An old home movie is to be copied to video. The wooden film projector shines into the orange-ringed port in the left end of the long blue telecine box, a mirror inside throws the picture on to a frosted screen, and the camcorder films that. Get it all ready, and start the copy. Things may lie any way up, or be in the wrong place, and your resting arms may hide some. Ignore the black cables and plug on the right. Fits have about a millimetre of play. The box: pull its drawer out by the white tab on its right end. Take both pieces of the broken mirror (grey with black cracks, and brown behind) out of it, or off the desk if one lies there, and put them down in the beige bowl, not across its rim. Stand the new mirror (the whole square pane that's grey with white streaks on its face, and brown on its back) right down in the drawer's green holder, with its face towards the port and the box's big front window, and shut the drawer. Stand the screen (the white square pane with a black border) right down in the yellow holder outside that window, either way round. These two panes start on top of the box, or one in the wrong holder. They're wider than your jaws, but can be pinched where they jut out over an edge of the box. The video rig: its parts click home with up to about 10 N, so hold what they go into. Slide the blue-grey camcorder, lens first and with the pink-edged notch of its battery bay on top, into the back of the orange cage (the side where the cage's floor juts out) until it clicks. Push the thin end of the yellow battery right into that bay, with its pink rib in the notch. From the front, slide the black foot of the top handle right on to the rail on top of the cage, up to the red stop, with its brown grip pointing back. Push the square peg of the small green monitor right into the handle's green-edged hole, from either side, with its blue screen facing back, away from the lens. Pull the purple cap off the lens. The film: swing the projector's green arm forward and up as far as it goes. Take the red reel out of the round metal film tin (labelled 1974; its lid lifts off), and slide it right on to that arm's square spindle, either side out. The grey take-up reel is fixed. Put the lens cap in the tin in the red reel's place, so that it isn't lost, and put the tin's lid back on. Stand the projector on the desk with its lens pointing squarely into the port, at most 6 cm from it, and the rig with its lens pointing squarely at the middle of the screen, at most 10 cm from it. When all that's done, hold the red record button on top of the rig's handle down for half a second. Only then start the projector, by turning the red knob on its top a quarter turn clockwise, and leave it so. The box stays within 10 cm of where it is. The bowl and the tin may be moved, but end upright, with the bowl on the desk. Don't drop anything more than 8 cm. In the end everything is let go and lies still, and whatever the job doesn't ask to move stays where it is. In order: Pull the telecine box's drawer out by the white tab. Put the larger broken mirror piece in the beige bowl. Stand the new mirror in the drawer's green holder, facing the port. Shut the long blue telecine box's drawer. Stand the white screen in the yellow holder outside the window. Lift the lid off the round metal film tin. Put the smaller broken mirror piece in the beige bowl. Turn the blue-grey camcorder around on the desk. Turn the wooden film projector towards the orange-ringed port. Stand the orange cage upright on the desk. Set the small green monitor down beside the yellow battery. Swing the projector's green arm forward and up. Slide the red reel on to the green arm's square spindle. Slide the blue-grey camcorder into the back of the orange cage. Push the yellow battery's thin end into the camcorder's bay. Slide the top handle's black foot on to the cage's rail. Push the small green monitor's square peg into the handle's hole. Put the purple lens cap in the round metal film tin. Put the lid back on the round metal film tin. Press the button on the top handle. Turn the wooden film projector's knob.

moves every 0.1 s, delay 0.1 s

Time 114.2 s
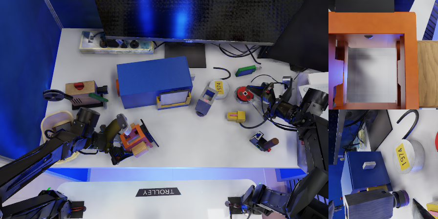C568 R575678339438545564540589478078 L481702297573568501541457420062

R510501508484514511500 L514474492482491491490
R510500509484515510500 L514474493482491491490
R509501509485515510500 L514474493482491491490
R509502509485515510500 L514474493481491491490
R509502510485515511500 L514474493481491491490
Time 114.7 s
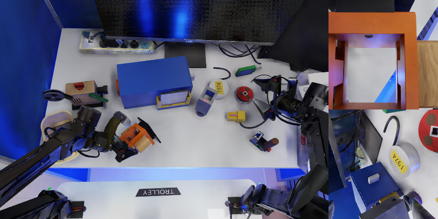C568 R579678343445551566518584450078 L484696295575566498554437445062

R508502511485516511500 L515475493482491492490
R507503510486516510500 L515475493482491492490
R507503510486516510505 L515475494482491492490
R508503511487516510505 L515475495481491492490
R508504512487517510500 L516475495481492493490
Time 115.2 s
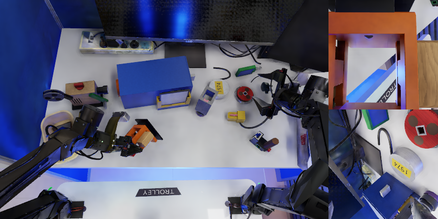C568 R583680348452558566491572431081 L487692294577564496561424477062

R507504512487517510500 L516476495482492493490
R507504512487517510500 L516477496481492493490
R507505512488517510500 L515478497481492493490
R506506512488518509500 L516478498481492493490
R506506513488518509500 L516479497481492494490
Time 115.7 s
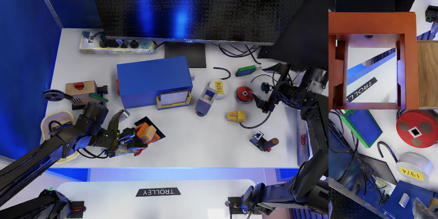C568 R586682354459564565463553424082 L490688294579561493562422512062

R506505514489519509500 L516479498481492494490
R506506513489519510500 L516480499481492494490
R506507513489519509500 L516481500481492494490
R506507514489519509500 L517481501482493494490
R506508514490520509500 L517482503482493494490
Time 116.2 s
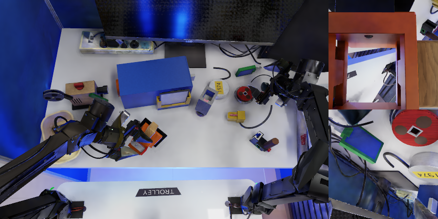C568 R588685360468571563436533430082 L494686295579560490557432546062

R505509514490520509500 L517483503482493494490
R505509514490520508500 L517484504482492495490
R505509515491520508500 L517484505481492495490
R505510514491521508505 L517486506481493495490
R505510514491521508505 L517488506481493495490
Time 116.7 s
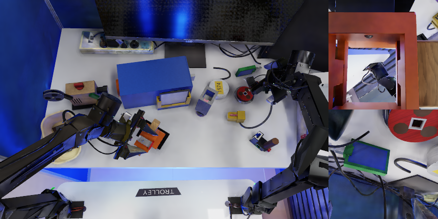C568 R590690367476577560415514449083 L499686298580558487547450573062

R504510515492521508500 L517489507481493495490
R505511515492521508500 L517489509481493495490
R503507509495514505500 L516491510481493495490
R503503503497507502500 L516492511481493495490
R502500501499503500500 L516494512481494495490
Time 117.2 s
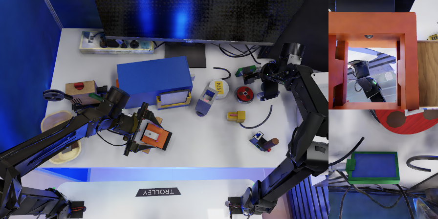C568 R591694372483581557404500472087 L504689303581557484534476591062

R502500501 L515494512482494495490
R502500500 L512491507487497495490
L509491503491499494490
L508493501493500493490
L507494501494501493490
